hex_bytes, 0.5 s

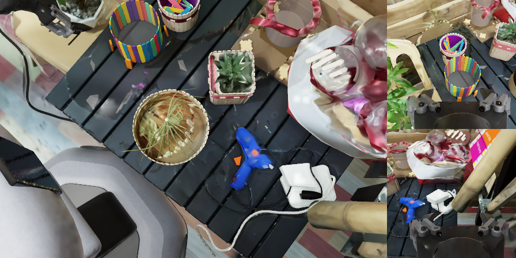R 182 917 -94, 47 62 63, 81 0 -59, 90. L -222 899 420, 52 82 22, 40 -1 -92, 90. Camera 1115, 0 98 19, 100 0 0

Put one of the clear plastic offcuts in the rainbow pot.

8008008008008008000005339FA9F491458D4BF8F1
